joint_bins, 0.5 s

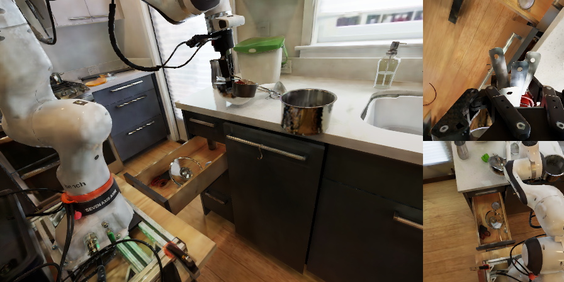R joints 26 -8 -34 -122 -12 117 59, 513 -116 159, 0 -12 -99, 88 47 -6, 47. Camera -87 -569 366, 62 61 -50, 64 -76 -13

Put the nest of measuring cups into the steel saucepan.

120 135 116 141 135 134 108 21
